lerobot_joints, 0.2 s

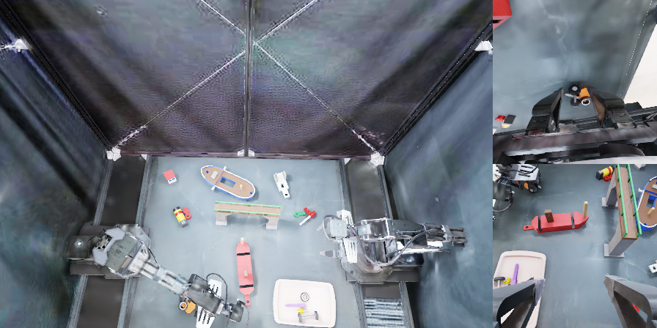R joints -2 -55 43 0 59 0, 1 -243 259, 1 66 -75, 100 -1 1, 65. L joints -26 22 10 -5 70 -11, -176 144 32, 4 21 -98, -97 23 1, 52. Camera -222 6 1251, 44 0 -90, 2 -100 1
{"right_j1.pos": -1.8, "right_j2.pos": -55.1, "right_j3.pos": 43.5, "right_j4.pos": 0.3, "right_j5.pos": 59.4, "right_j6.pos": 0.0, "right_grip.pos": 100, "left_j1.pos": -26.1, "left_j2.pos": 22.1, "left_j3.pos": 9.7, "left_j4.pos": -4.6, "left_j5.pos": 69.9, "left_j6.pos": -11.4, "left_grip.pos": 80}

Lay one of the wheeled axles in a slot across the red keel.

{"right_j1.pos": -1.8, "right_j2.pos": -55.1, "right_j3.pos": 43.5, "right_j4.pos": 0.3, "right_j5.pos": 59.4, "right_j6.pos": 0.0, "right_grip.pos": 100, "left_j1.pos": -26.1, "left_j2.pos": 23.6, "left_j3.pos": 11.1, "left_j4.pos": -4.8, "left_j5.pos": 68.8, "left_j6.pos": -10.7, "left_grip.pos": 80}
